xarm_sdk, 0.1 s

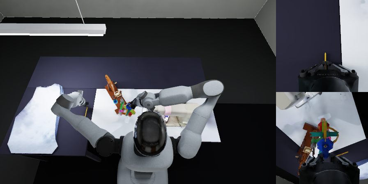R 335 118 352, 28 46 -84, -85 52 0, 19. L 464 560 29, 20 0 -98, -2 -100 0, 3. Camera -170 42 1427, 50 1 -87, 1 -100 0
right.set_servo_cartesian([335.4, 117.7, 351.6, 179.9, 32.9, -121.7])
right.set_gripper_position(158)
left.set_servo_cartesian([464.2, 559.9, 28.7, -179.7, -11.4, -1.1])
left.set_gripper_position(25)

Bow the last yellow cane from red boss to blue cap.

right.set_servo_cartesian([338.2, 116.1, 351.6, 180.7, 32.5, -108.0])
right.set_gripper_position(0)
left.set_servo_cartesian([452.3, 554.0, 62.5, -179.8, -14.5, 1.1])
left.set_gripper_position(0)
